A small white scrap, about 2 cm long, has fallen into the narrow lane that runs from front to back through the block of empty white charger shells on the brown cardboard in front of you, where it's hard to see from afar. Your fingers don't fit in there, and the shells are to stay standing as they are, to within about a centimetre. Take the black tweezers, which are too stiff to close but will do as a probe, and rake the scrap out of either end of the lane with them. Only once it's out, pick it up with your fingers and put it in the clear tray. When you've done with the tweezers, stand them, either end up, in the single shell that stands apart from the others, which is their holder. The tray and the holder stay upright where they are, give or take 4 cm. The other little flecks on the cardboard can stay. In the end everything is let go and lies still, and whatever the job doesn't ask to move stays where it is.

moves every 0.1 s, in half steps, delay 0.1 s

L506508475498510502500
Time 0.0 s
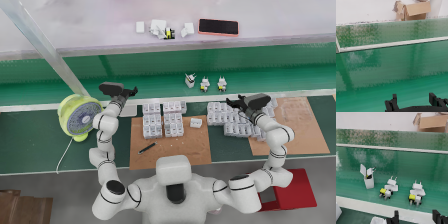C565 R580723374475557578596502529062e609720281 L447724391512557581599499486062e426722302

L514516451498520502500
L513520437496524502491
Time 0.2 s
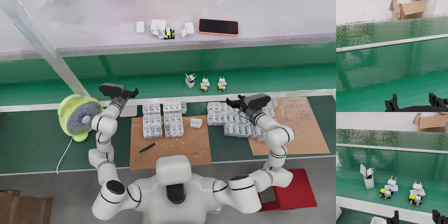C565 R580723374475557578596502529062e609720281 L449724388516558580598500481062e425723301

L510522433496526502491
L509520437496524504495
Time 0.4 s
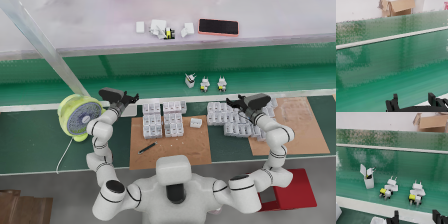C565 R580723374475557578596502529062e609720281 L451727379525559577595500469055e422725297

L507522437496522504494
L508520433496524502494
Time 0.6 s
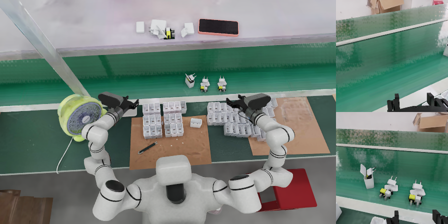C565 R580723374475557578596502529062e609720281 L453729373531560573592501460052e420727294

L508522433496522502500
L507522433496522504493e460504453
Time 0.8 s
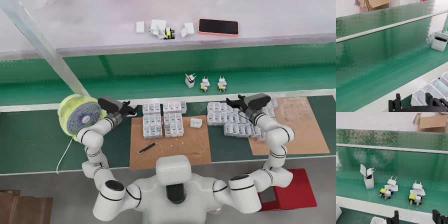C565 R580723374475557578596502529062e609720281 L454731366537562570588501453049e417728290

L506522431496524504494e456502449
L500520432496522504500
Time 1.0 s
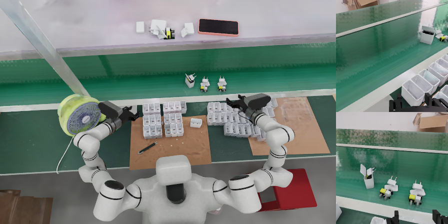C565 R580723374475557578596502529062e609720281 L455733358542563565583502444044e414728286

L501512460496512502500
L501514458496512502494
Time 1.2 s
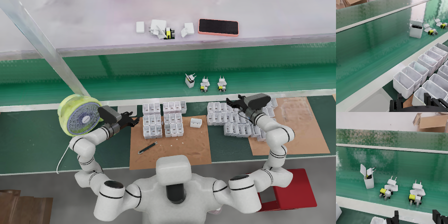C565 R580723374475557578596502529062e609720281 L455735353545564562580502440043e411729283

L505516439498520502494e470500448
L504522429496522502500e465498439
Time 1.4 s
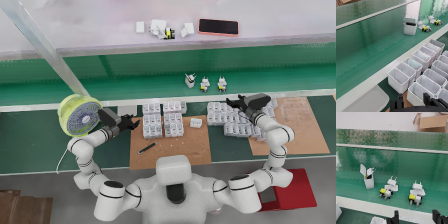C565 R580723374475557578596502529062e609720281 L456735349548565559576502436040e410729280

L497514458496512502500
L497512458498512502494
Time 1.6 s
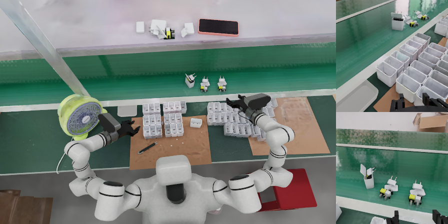C565 R580723374475557578596502529062e609720281 L457737343552566555572501430038e407728275

L501516440498520504494
L502522428494522502500e479494446
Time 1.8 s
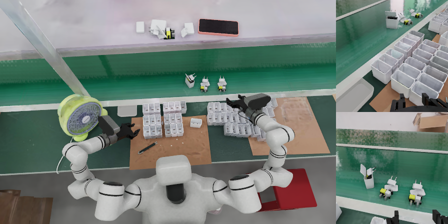C565 R580723374475557578596502529062e609720281 L457739336555567550566502425033e406728270

L500512456496514502500e478490456
L497514458496512502494
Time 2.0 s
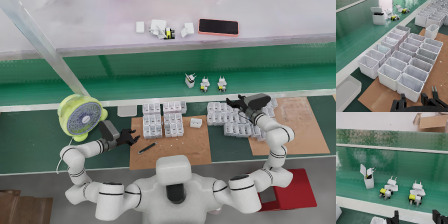C565 R580723374475557578596502529062e609720281 L457740331558568545561501421032e404728266

L502518446498518502494
L499520444496516502500
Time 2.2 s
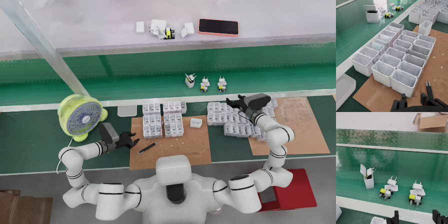C565 R580723374475557578596502529062e609720281 L458741327559568542557502418029e403728264

L500516456496512500500e488490457
L505518467498510500500e491492461
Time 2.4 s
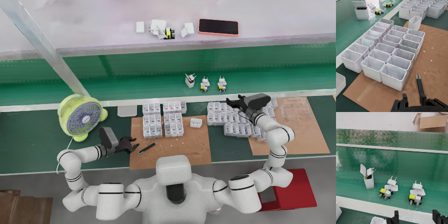C565 R580723374475557578596502529062e609720281 L458744320562569537550501414027e403728259

L504522478498508502500
L507518485498508502500
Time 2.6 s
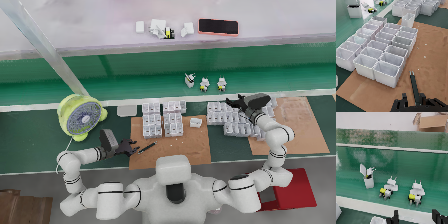C565 R580723374475557578596502529062e609720281 L459746318563570535548501412027e402727257

L505514490
L505512490500504500500e498498480
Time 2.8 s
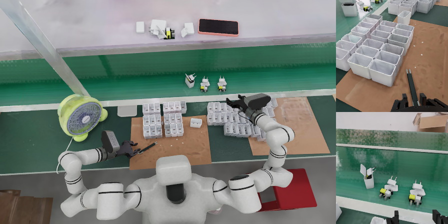C565 R580723374475557578596502529062e609720281 L459747317563570533546501411027e403728256

L505514490500506500500e496494480
L503512492
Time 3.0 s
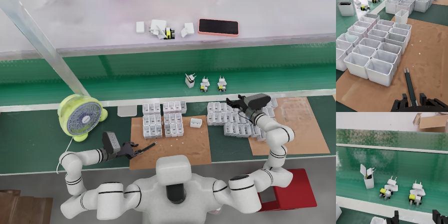C565 R580723374475557578596502529062e609720281 L460748316564570532544501410027e403728254

L503510492498504500500
L503508492
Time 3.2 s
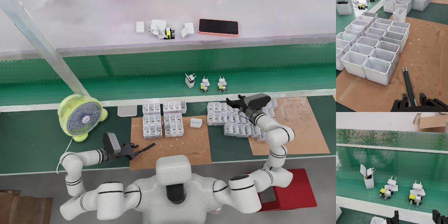C565 R580723374475557578596502529062e609720281 L460750315564570531543500410027e403728253

L502506496
hold
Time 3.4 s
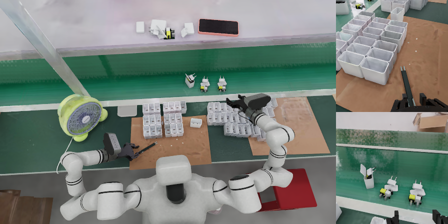C565 R580723374475557578596502529062e609720281 L460750314564570530542500409027e403728253

hold
hold
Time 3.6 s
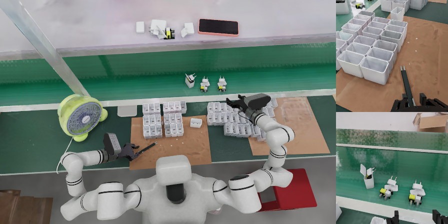C565 R580723374475557578596502529062e609720281 L461750314564570530542500409027e404728253

hold
L508514501
L514524503
L514520505
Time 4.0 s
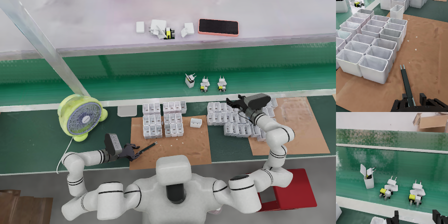C565 R580723374475557578596502529062e609720281 L462753314564571530542500409027e405729252

L512516505
L508510503
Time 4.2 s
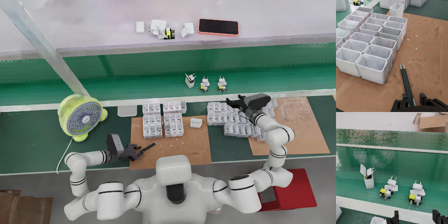C565 R580723374475557578596502529062e609720281 L463755315564571530542500409027e406731252

L506508503
L504512504
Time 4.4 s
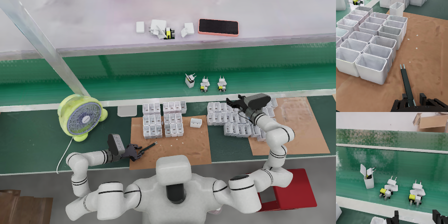C565 R580723374475557578596502529062e609720281 L463756315564571530542500409027e408732252

L504514502
L504510502
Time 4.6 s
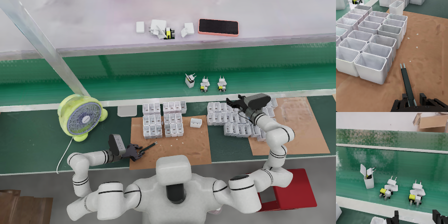C565 R580723374475557578596502529062e609720281 L464758315564571530542500409027e409732251

L502506502500500498490
L502504504500500500490
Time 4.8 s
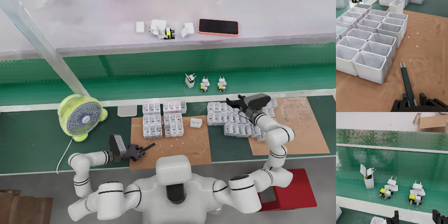C565 R580723374475557578596502529062e609720281 L464758315564571530542500409025e409733251

L502502504500498500477
L504502502500500500482
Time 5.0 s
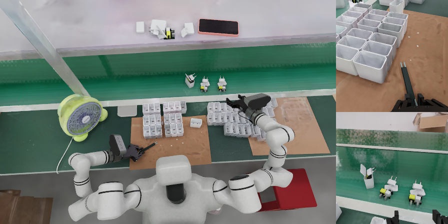C565 R580723374475557578596502529062e609720281 L464759315564571530542500409015e409733251

L502502502500500500490
L500500502500500500490
